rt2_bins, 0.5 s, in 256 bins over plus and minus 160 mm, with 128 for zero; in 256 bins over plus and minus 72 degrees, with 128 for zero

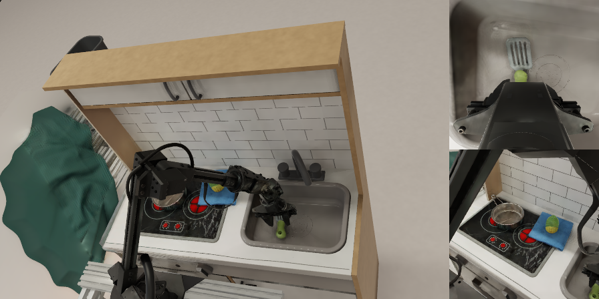R 272 -203 43, 4 -2 -100, 15 -99 3, 34. Camera -195 -503 913, 56 42 -72, 26 -91 -32

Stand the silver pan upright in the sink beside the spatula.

0 134 205 171 128 127 134 100
